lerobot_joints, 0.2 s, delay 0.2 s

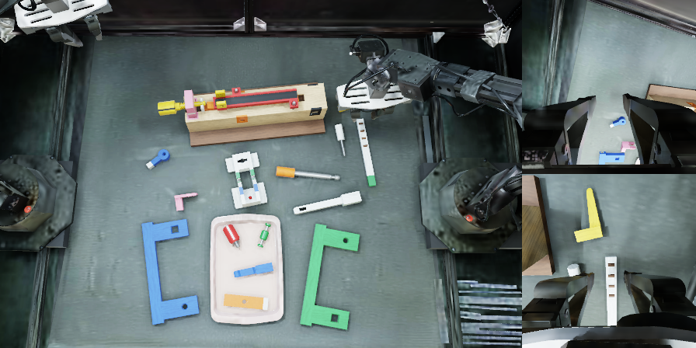R joints -44 1 39 1 50 39, 196 -255 52, -1 0 -100, 11 -99 0, 33. L joints 58 -9 14 0 79 -48, 274 298 228, 9 -6 -99, 27 -96 8, 29. Camera -180 -17 993, 25 -1 -97, 1 -100 1
{"right_j1.pos": -44.4, "right_j2.pos": 1.3, "right_j3.pos": 38.5, "right_j4.pos": 1.3, "right_j5.pos": 50.1, "right_j6.pos": 39.5, "right_grip.pos": 54, "left_j1.pos": 58.5, "left_j2.pos": -9.1, "left_j3.pos": 13.9, "left_j4.pos": 0.4, "left_j5.pos": 79.2, "left_j6.pos": -48.1, "left_grip.pos": 47}

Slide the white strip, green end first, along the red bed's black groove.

{"right_j1.pos": -44.9, "right_j2.pos": 1.4, "right_j3.pos": 38.9, "right_j4.pos": 1.3, "right_j5.pos": 49.5, "right_j6.pos": 38.8, "right_grip.pos": 53, "left_j1.pos": 58.5, "left_j2.pos": -9.1, "left_j3.pos": 13.9, "left_j4.pos": 0.4, "left_j5.pos": 79.2, "left_j6.pos": -48.1, "left_grip.pos": 49}
